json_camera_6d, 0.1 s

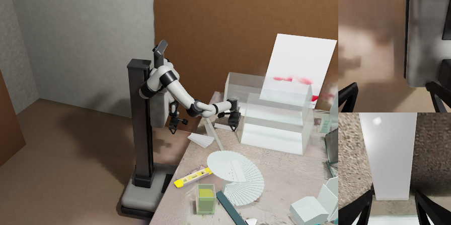R 436 100 2039, 11 85 51, 37 -52 77, 55. L 42 141 2499, 1 83 56, -20 55 -81, 89. Base. Camera 1249, 0 -83 -56
{"right": {"position": [0.436, 0.100, 2.039], "rotation": [-0.924, -0.098, 0.370, 0.366, -0.516, 0.775], "gripper": 0.055}, "left": {"position": [0.042, 0.141, 2.499], "rotation": [0.979, 0.102, -0.175, -0.202, 0.553, -0.808], "gripper": 0.089}, "base": [0.000, 0.000, 0.000]}

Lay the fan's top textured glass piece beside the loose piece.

{"right": {"position": [0.435, 0.097, 2.040], "rotation": [-0.925, -0.102, 0.367, 0.364, -0.522, 0.771], "gripper": 0.056}, "left": {"position": [0.042, 0.141, 2.499], "rotation": [0.979, 0.102, -0.175, -0.202, 0.552, -0.809], "gripper": 0.090}, "base": [0.000, 0.000, 0.000]}
